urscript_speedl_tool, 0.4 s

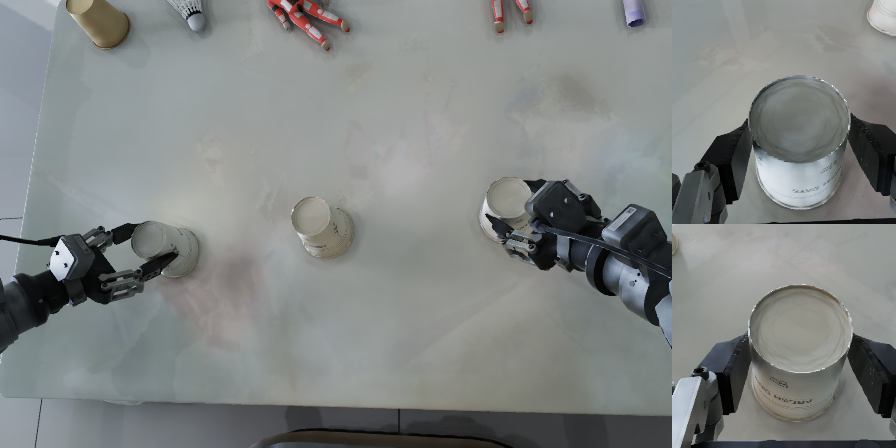R 13 791 244, -53 63 57, 73 0 68, 59. L -458 793 225, 58 63 52, 67 0 -74, 57. Camera 851, -24 93 27, 97 25 0

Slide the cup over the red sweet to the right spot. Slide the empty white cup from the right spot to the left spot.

speedl(in_tool([0.010, -0.056, 0.012, 0.03, 0.01, -0.03]), a=5) # right
rq_move(118) # right
speedl(in_tool([0.000, 0.000, 0.000, 0.00, 0.00, 0.00]), a=5) # left
rq_move(116) # left
